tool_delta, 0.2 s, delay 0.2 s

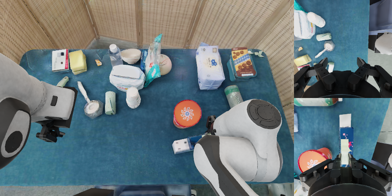R 251 674 107, 0 100 1, 18 1 -98, 18. L -244 517 135, -1 100 4, -8 4 -100, 85. Camera 830, 1 93 37, 100 -1 0

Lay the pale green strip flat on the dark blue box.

R499510498499499499482
